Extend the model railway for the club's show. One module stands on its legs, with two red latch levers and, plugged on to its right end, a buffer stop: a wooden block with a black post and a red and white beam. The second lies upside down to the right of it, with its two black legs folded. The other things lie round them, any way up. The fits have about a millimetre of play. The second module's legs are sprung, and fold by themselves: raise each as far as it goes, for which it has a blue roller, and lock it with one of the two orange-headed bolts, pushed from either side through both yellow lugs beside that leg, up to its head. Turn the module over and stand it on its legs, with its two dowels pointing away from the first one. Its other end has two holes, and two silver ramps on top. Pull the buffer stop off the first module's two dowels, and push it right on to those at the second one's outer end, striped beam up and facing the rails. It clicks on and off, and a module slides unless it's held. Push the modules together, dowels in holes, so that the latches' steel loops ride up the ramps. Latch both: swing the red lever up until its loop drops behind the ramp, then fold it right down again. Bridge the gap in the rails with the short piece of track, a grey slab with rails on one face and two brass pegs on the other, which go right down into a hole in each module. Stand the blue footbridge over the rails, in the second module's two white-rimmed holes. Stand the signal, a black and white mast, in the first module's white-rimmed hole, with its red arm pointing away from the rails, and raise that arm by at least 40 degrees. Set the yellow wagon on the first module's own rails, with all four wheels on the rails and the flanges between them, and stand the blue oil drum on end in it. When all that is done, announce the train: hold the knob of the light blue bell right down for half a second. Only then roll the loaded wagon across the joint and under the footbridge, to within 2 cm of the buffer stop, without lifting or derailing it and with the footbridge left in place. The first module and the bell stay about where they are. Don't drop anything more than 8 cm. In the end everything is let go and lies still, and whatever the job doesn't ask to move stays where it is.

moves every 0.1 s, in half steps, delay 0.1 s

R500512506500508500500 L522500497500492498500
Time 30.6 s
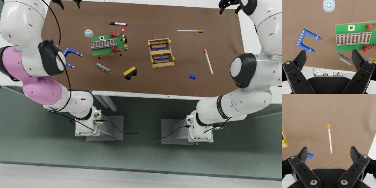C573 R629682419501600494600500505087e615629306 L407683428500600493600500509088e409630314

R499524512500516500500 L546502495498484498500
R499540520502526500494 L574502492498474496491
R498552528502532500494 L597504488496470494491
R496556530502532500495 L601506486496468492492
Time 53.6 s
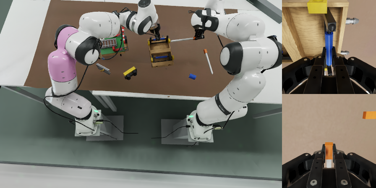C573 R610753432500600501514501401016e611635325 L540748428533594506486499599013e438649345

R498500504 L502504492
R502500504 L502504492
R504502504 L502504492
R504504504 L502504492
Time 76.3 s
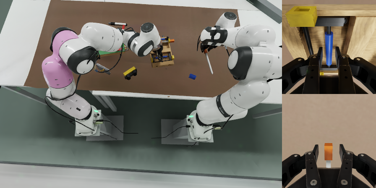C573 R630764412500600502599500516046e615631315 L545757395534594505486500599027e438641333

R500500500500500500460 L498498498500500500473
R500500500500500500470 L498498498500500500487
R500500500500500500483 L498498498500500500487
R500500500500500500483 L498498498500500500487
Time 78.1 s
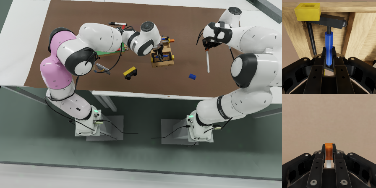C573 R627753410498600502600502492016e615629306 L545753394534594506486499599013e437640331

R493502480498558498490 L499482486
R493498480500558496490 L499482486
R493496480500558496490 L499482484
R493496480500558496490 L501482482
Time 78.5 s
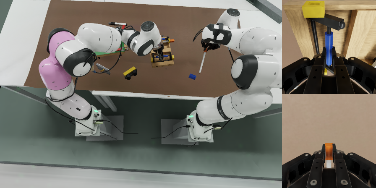C573 R625754407498600502593502464016e615628305 L545751393534594506486499599013e436639329

R495496480500558496490 L501484480
R497496478500556496490 L501484478
R497496478500556496490 L501486478
R495496478500556498490 L501488476
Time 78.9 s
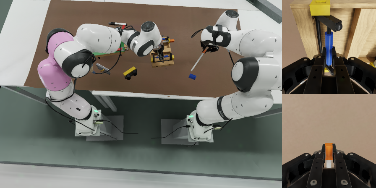C573 R623754404499600501579502439016e615628302 L545749391534594506486498599013e435638328

R495494480500558498490 L501490476
R495494480500558498490 L501492474
R493494480500558498490 L502494472
R491496480500558498490 L502498472
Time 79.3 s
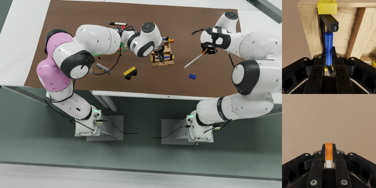C573 R622754401499600501559501419016e615627299 L545748389534594506486498599013e435637327

R491496480500556498490 L502500472
R493494486500542498490 L501502476e505496482
R495494488500540498490 L501502476e505496482
R493494488500544500490 L501504474
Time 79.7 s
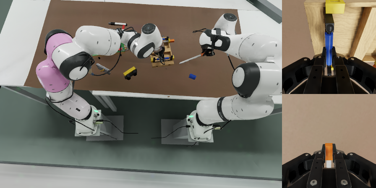C573 R620754399500600501538501407016e614627297 L546748387534594506486498599013e435637325

R495494490500536500490 L501504478
R495494490500532500490 L501504480
R495494490500530500490 L501504480
R498494494500524500490 L501502480
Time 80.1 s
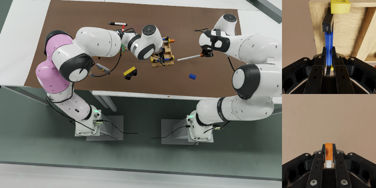C573 R619754397500600500522500403016e614627296 L546748385534594506486498599013e435637324

R498494496500516498490 L501502480
R500494498502510498490 L501502482
R500496500502508498490 L501502486
R502496502502506498490 L501502488
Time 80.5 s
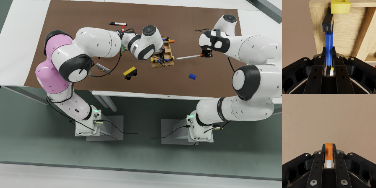C573 R619754396499600500516500401016e614627295 L546748384534594506486498599013e435636323

R502496502 L501502490
R502496502 L502502492
R502496502 L502502496
L500502498
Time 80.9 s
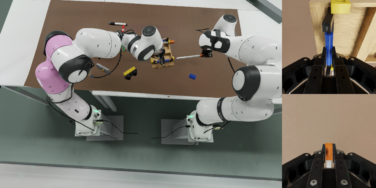C573 R618753396500600500514500401016e614627294 L546748383534594505485500599013e435636323

hold
hold
hold
hold
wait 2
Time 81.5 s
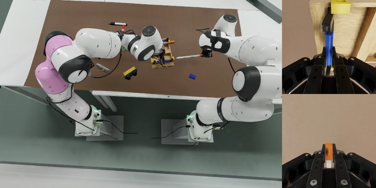C573 R618753396500600501513501401016e613627294 L546748382534594505485500599013e435636323

hold
hold
hold
hold
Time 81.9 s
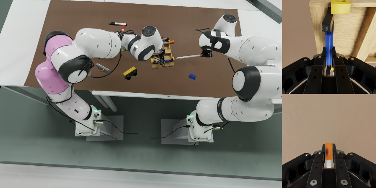C573 R619753396500600501514501401016e613627294 L546748382534594505486500599013e435636323

hold
R494502500
R490502499500500502490
R484504497
R480504495502498502490
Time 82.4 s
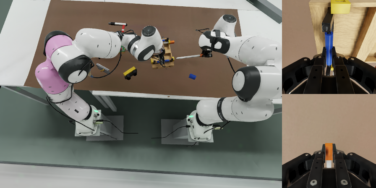C573 R618753396500600501514501401016e613627294 L546748382534594505486500599013e435636323

R478502493
R476502493502498504490
R480498493
R484496495
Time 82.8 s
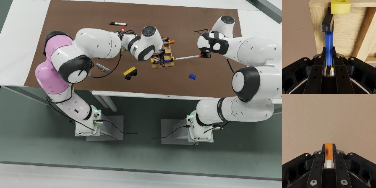C573 R617754396501600501515501401016e613627294 L546748382534594505486500599013e435636323

R484496497
R486496499
R486496499
R486498499
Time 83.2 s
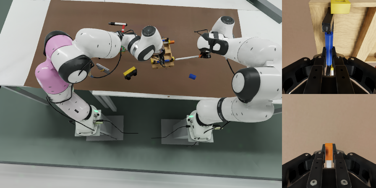C573 R616754395501600502516502401016e613627293 L546748382534594505486500599013e435636323

R488498499
R492498500
hold
hold
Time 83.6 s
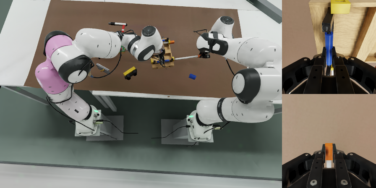C573 R615753395500600502515502401016e613627292 L546748382534594505486500599013e435636323

hold
hold
hold
R494500498
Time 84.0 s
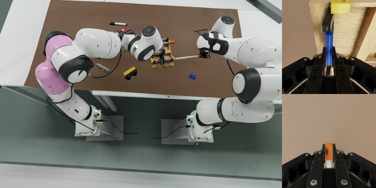C573 R615753395499600502514502401016e613627292 L546748382534594505486500599013e435636323

R488500499
R486500497
R484500497
R482500495
R482500495
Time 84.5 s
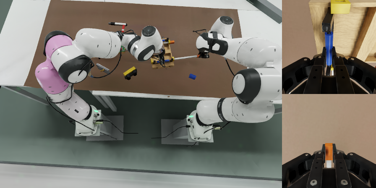C573 R613753395498600502515502401016e613627292 L546748382534594505486500599013e435636323

R480500495
R478498495
R478498495
R478500493
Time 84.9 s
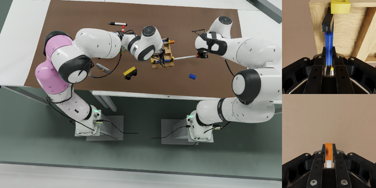C573 R611753395498600502516502401016e613627292 L546748382534594505486500599013e435636323

R478500493
R477500491
R477500491
R475500491
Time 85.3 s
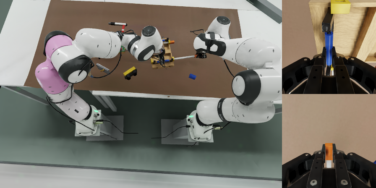C573 R608753395498600502516503401016e613627292 L546748382534594505486500599013e435636323

R477500491
R475500491
R475500491
R478500493
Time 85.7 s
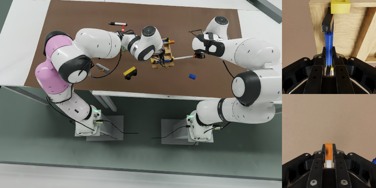C573 R605753394498600502516503401016e612627291 L546748382534594505486500599013e435636323

R478500493
R477500491
R477500491
R475500491
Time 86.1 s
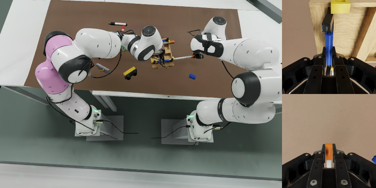C573 R603753394498600502516503401016e612627291 L546748382534594505486500599013e435636323

R475500491
R478500493
R478500493
R478500493
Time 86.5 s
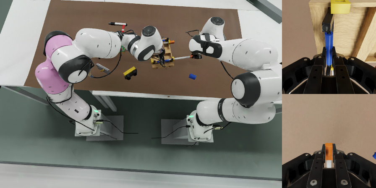C573 R600753394498600502516503401016e612627291 L546748382534594505486500599013e435636323

R478500493
R476500493
R476500493
R478500493
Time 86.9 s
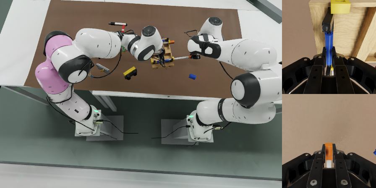C573 R597753393498600502516502401016e611627291 L546748382534594505486500599013e435636323

R478500493
R478500493
R478500493
R476500493
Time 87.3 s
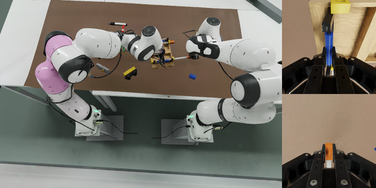C573 R595753393498600502516502401016e611627291 L546748382534594505486500599013e435636323

R476500493
R478500493
R476500493
R476500493
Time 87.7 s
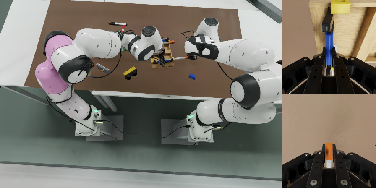C573 R592753392498600502516502401016e611627291 L546748382534594505486500599013e435636323

R476500493
R476500493
R476500495
R476500495
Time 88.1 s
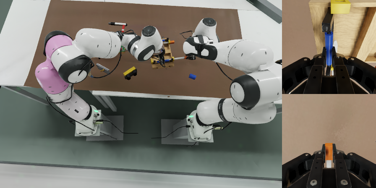C573 R590753392498600502516502401016e610627290 L546748382534594505486500599013e435636323

R476500495
R474500495
R476500495
R474500495
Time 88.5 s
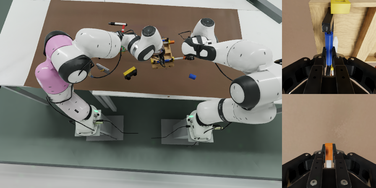C573 R587753391498600502516502401016e610627290 L546748382534594505486500599013e435636323

R474500495
R474500495
R472500496
R472502496
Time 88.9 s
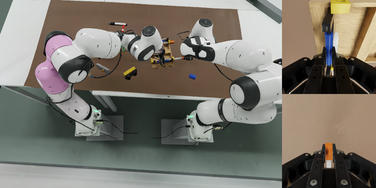C573 R585753391498600502516503401016e610627290 L546748382534594505486500599013e435636323

R472502496
R472502496
R472502496
R472502498
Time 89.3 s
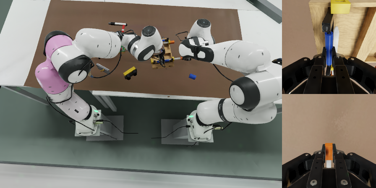C573 R582753391498600503515503401016e609627290 L546748382534594505486500599013e435636323

R472502498
R470502498
R470502498
R474504497
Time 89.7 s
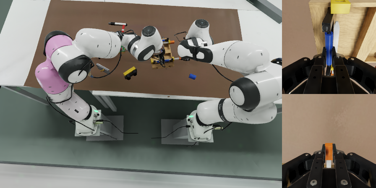C573 R580753390498600503515503401016e609627290 L546748382534594505486500599013e435636323

R480504499
R484504499
R486504499
R486504499
R486504501
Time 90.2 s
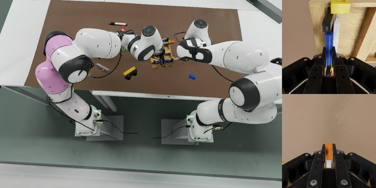C573 R579753390499600503515504401016e609627290 L546748382534594505486500599013e435636323

R492504500
R496504502
R500506502
R502506502
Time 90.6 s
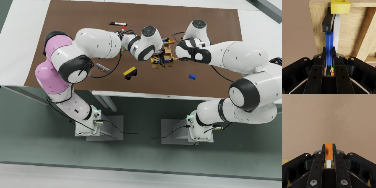C573 R577753390499600503515503401016e608627290 L546748382534594505486500599013e435636323

R502506504
R504504504
R504504504
R504504504
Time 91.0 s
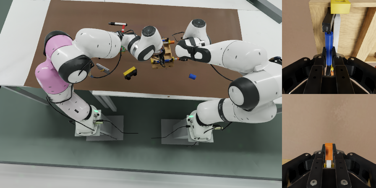C573 R577753390499600502515502401016e608627291 L546748382534594505486500599013e435636323

R504502504
R504502504
R502502504
R502502504
R502502504
R502500502
R498498500
R492496498
R490496499
R484496499
R480496497
R478496497
R476498495
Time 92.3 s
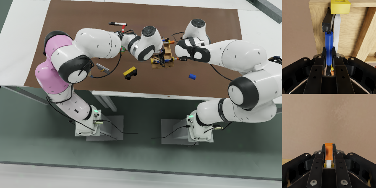C573 R576753390499600502515502401016e608627292 L546748382534594505486500599013e435636323

R472498496
R474498493
R470498494
R468500494
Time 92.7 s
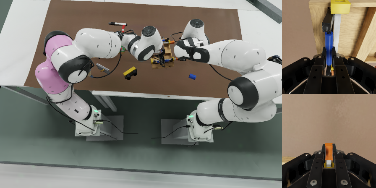C573 R574753390499600502516502401016e608627292 L546748382534594505486500599013e435636323

R470500494
R466500494
R461500492
R461500492
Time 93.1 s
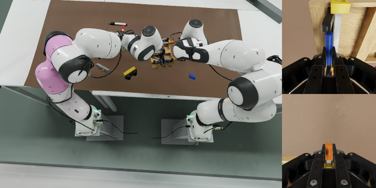C573 R573753389499600502515502401016e607627292 L546748382534594505486500599013e435636323

R457500492
R457500492
R459500492
R466500494
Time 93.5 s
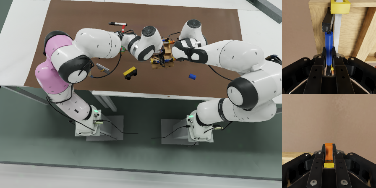C573 R571753389499600502516502401016e607627292 L546748382534594505486500599013e435636323

R470500494
R470500494
R470500494
R470500494
R470500494
R470500494
R470500494
R484500497 L500502500500500500515
R500500500500500500490 L500502500500500500515
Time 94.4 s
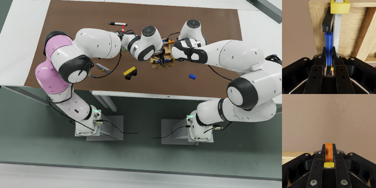C573 R571753389499600502516502401016e607627292 L546748382534594505486500599013e435636323

L494484500500500500515
L488460501500500500507
R500500498500500500514 L484430501
R500500498500500500513 L478406497
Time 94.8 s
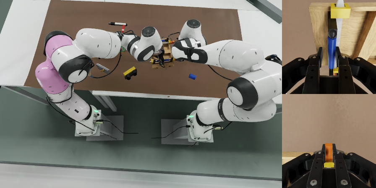C573 R571753389499600502516502401016e607627292 L545749382534594505486500599028e435636322

R500480498500500500513 L460394494502504500500
R498460498500500500506 L444388493502508502500
R498444498 L422406496502514502500
R498432496 L406428499504518504500
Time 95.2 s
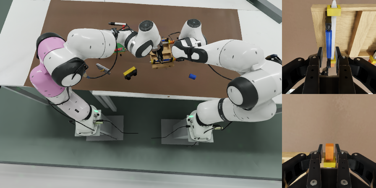C573 R571752390499600502515502401029e607627292 L541738383534594505487500599028e430633317

R500424492 L394444502504520504500
R501436488 L420460499502514502500
R499434486 L420460497502514502500
R497432484502498502500 L418458497502518502500
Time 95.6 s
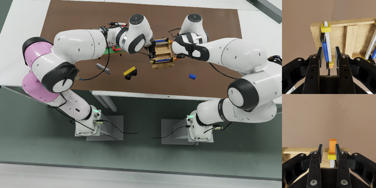C573 R570746391499600501515501401029e607627290 L528733385532595503495498600028e423630310

R495426486 L406454497504520502500
R497436486 L424456496504516502500
R476444497501500510515 L422452496504516502500
R454452507499500516515 L417452493502518502500
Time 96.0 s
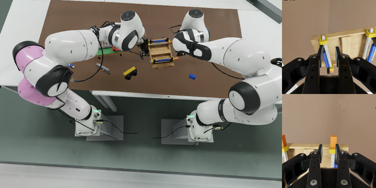C573 R569740392499600501515501401030e608627288 L517731387531595502503497600028e418629306

R439456516497500520514 L408450495502520500500
R449466513497500514500 L426456496502516500500
R443484521495498516514 L424454494502516500500
R433502528493498518514 L419454493502518500500
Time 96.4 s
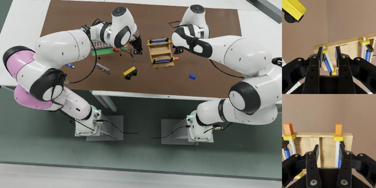C573 R563735394491600502514503401045e608627289 L506729388529596501510496599028e414628301

R422514537491500523513 L410452495502522500500
R438512532495500518500 L428456494504516500500
R444524533497500516500 L424454494504516500500
R448534529497498514500 L419454493504518500500
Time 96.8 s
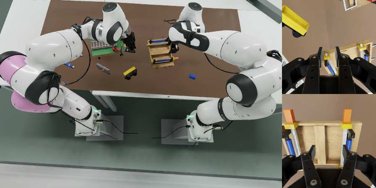C573 R554737398483598498514501401059e607627297 L495726390528596499518495598028e410628297

R445542527497498516500 L406454495504522502500
R457530520499498512500 L424458496504518502500
R467528516500500508500 L420458497504518504500
R475524511500500506500 L414458497506520504500
